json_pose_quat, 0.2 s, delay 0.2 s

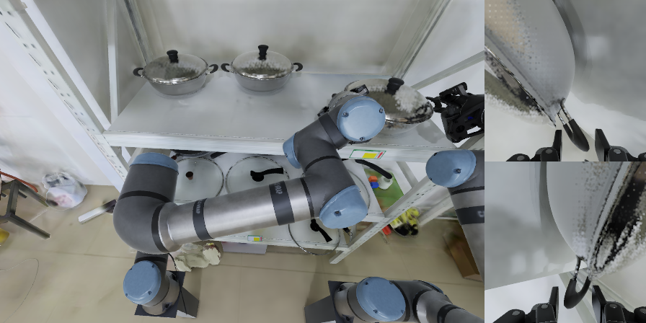R 449 -528 898, 89 -4 -45, 39 54 74, 36. L 455 -225 897, 88 -24 -40, -10 75 -66, 35. Camera -121 45 1239, 66 4 -75, 6 -100 0
{"right": {"position": [0.449, -0.528, 0.898], "rotation": [0.469, 0.416, 0.742, 0.238], "gripper": 0.036}, "left": {"position": [0.455, -0.225, 0.897], "rotation": [0.471, -0.222, 0.808, -0.276], "gripper": 0.035}}

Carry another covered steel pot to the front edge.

{"right": {"position": [0.448, -0.527, 0.898], "rotation": [0.468, 0.417, 0.742, 0.237], "gripper": 0.035}, "left": {"position": [0.455, -0.225, 0.898], "rotation": [0.470, -0.223, 0.807, -0.279], "gripper": 0.036}}
